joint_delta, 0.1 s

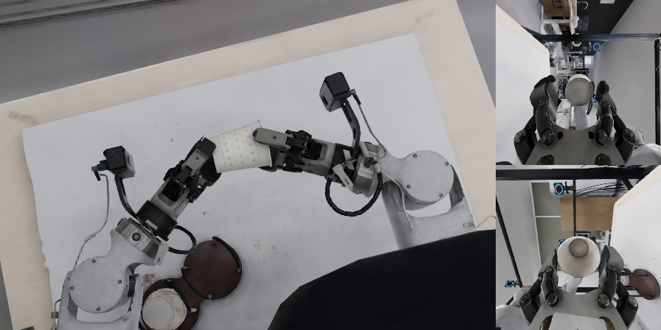R joints -91 -94 92 -93 -5 -6 63, 396 -12 256, 50 86 0, 0 0 -100, 79. L joints 93 -72 -73 -93 -15 -15 -35, 400 62 254, 63 -78 0, 0 0 100, 69. Camera 188 57 1151, 19 -5 -98, -25 -97 0

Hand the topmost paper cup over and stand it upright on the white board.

R500500500500500500500498 L501503497500496499497514
